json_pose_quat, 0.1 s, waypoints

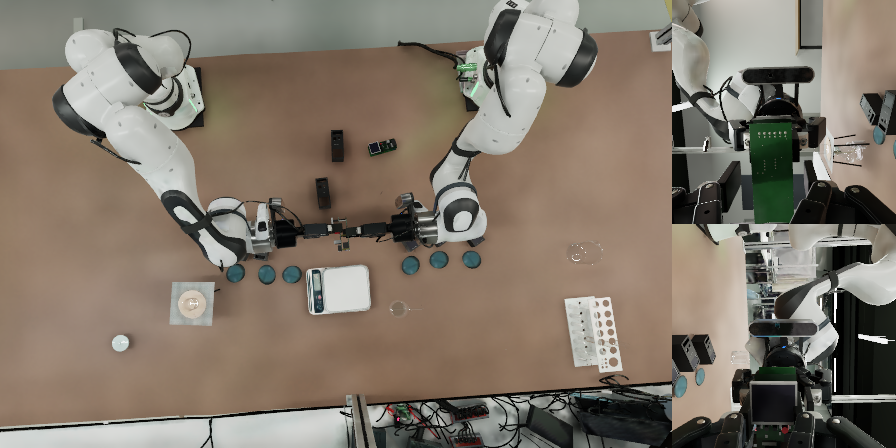R 462 -20 285, -3 100 0, 0 0 100, 35. L 476 8 286, 2 -100 -2, -1 2 -100, 56. Camera 584 -39 1525, -11 1 -99, 7 100 0
{"right": {"position": [0.462, -0.020, 0.285], "rotation": [0.012, 0.012, -0.706, -0.708], "gripper": 0.035}, "left": {"position": [0.476, 0.008, 0.286], "rotation": [0.004, -0.012, 0.714, -0.700], "gripper": 0.056}}

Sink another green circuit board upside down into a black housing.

{"right": {"position": [0.462, -0.019, 0.285], "rotation": [0.014, 0.014, -0.708, -0.706], "gripper": 0.000}, "left": {"position": [0.474, 0.009, 0.285], "rotation": [0.003, -0.014, 0.714, -0.700], "gripper": 0.016}}
